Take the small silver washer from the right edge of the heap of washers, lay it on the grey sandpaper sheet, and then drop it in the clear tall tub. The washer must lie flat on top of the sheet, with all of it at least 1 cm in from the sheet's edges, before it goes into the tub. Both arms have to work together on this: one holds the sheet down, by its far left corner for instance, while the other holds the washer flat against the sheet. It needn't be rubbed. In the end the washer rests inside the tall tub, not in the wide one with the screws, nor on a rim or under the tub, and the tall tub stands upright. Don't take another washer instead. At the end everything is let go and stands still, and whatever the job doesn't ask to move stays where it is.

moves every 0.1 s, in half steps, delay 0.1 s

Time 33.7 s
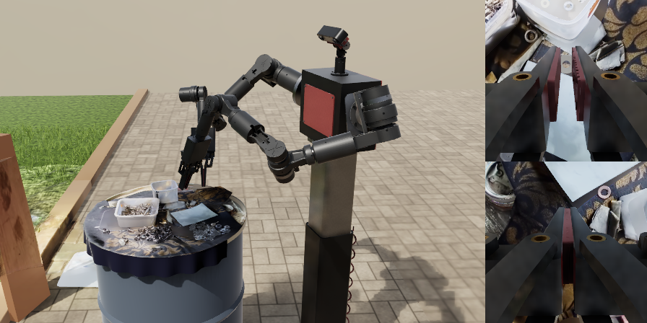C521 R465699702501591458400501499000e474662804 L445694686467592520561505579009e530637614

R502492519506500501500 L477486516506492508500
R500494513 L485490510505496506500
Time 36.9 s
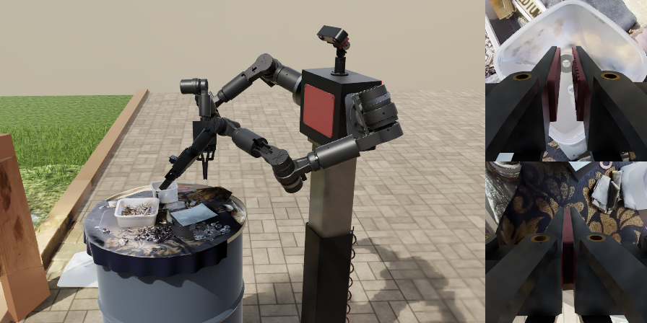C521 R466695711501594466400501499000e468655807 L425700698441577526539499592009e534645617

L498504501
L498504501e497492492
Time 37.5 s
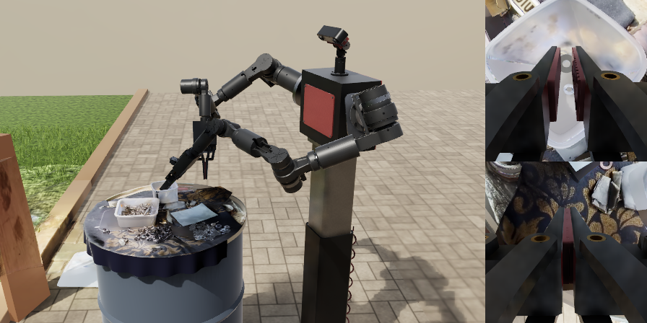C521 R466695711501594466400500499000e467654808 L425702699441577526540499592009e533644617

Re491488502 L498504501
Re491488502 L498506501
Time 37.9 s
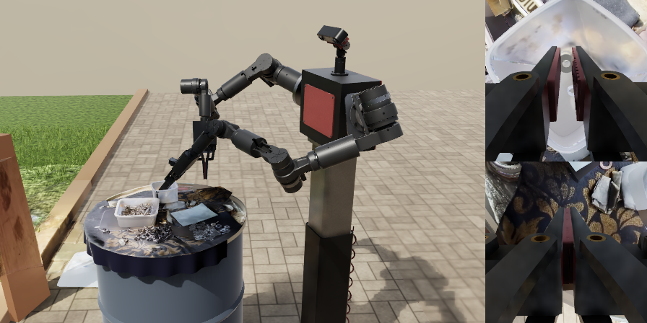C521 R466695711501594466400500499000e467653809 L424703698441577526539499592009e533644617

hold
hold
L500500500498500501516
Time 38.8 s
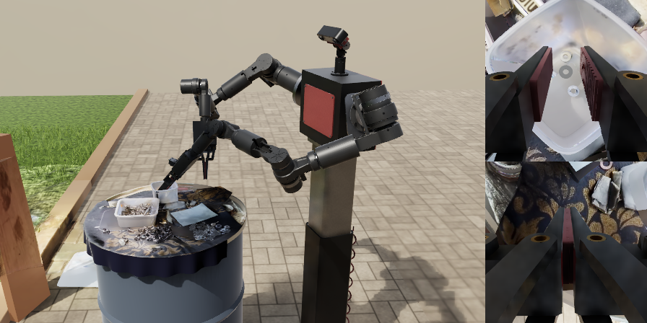C521 R466695711501594466400500499000e466652809 L424703698441577525539500592024e533644617

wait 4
L509468495e496492488
L529394482e487470464
L546338468e480452447
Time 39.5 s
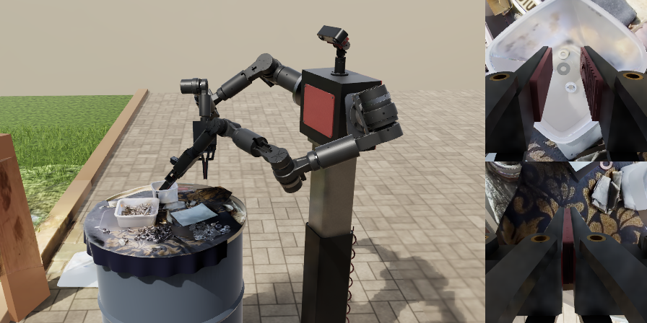C521 R466695711501594466400500499000e466652809 L427698698442577525540500592024e533643616

L539356466e484456454
L519430482e494478477
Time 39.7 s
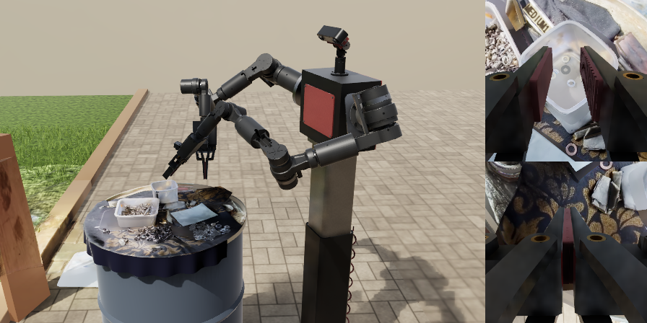C521 R466695711501594466400500499000e466652809 L431682695441577526540500592024e531638611

L505478496
L502500499
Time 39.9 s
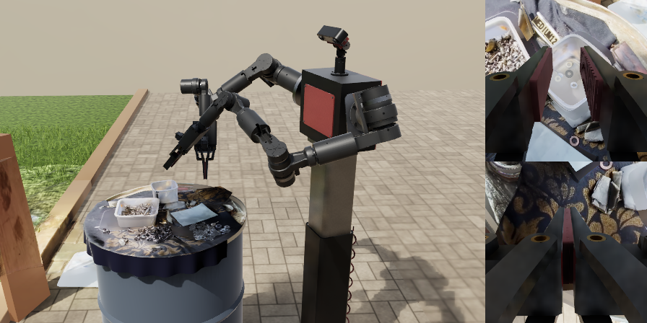C521 R466695711501594466400500499000e466652809 L432675693440576526540500592024e530636609

hold
hold
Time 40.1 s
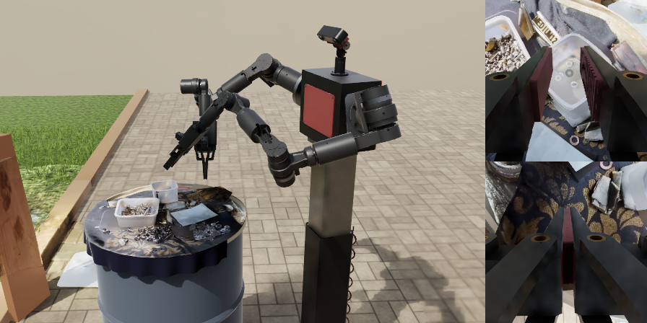C521 R466695711501594466400500499000e466652809 L432675693440576526539500592024e530636609

hold
hold
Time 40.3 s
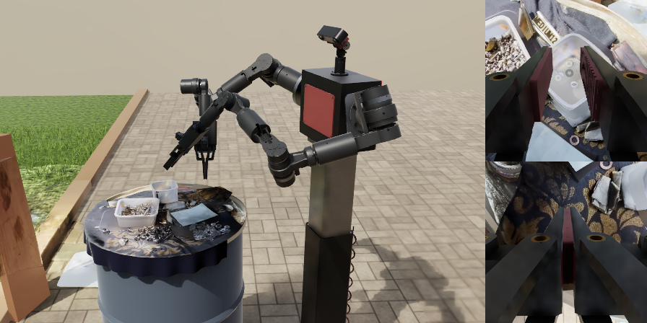C521 R466695711501594466400500499000e466652809 L432675693440576526539500592024e530636609

hold
hold
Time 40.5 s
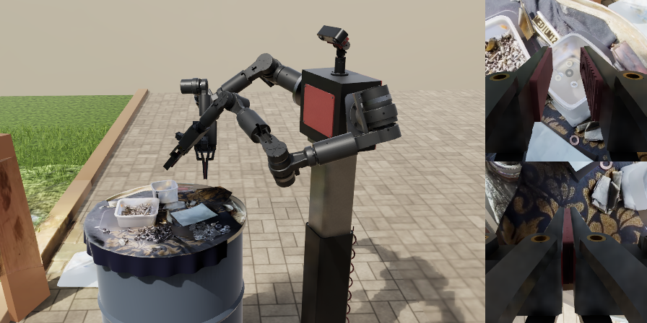C521 R466695711501594466400500499000e466652809 L432675693440576526539500592024e530636609

hold
hold
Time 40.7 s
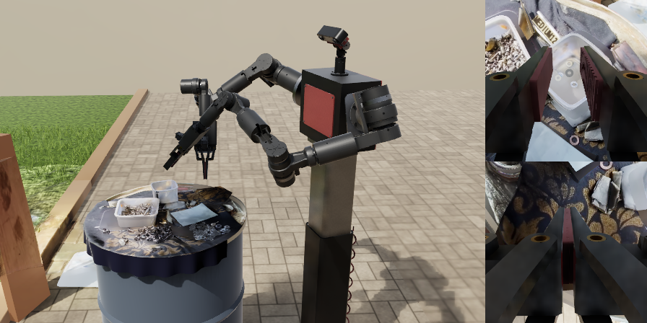C521 R466695711501594466400500499000e466652809 L432675693440576526539500592024e530636609

hold
hold
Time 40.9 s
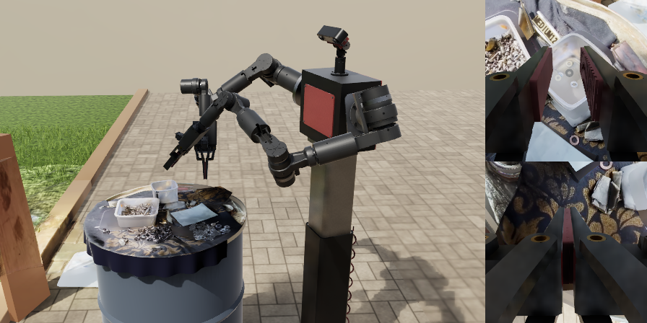C521 R466695711501594466400500499000e466652809 L432675693440576526539500592024e530636609

hold
hold
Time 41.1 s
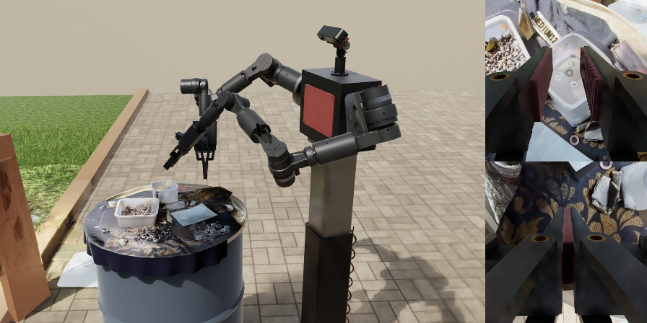C521 R466695711501594466400500499000e466652809 L432675693440576526539500592024e530636609

done
